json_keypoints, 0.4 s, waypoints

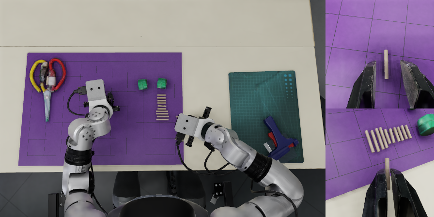R 266 -76 47, 40 54 -74, 91 -31 27, 4. L 343 163 25, 62 8 -78, 14 -99 1, 27. Camera 149 1 864, 18 -2 -98, -1 -100 2
{"right": {"points": [217.1, -140.8, 135.9, 254.8, -72.4, 44.1, 276.4, -79.7, 50.6]}, "left": {"points": [268.7, 153.6, 118.6, 346.7, 140.2, 25.5, 340.3, 186.4, 25.1]}}

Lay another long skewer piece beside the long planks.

{"right": {"points": [221.1, -123.7, 125.1, 249.8, -49.3, 34.8, 268.6, -51.6, 41.1]}, "left": {"points": [269.5, 154.4, 120.4, 348.6, 142.6, 28.0, 341.8, 188.4, 27.9]}}
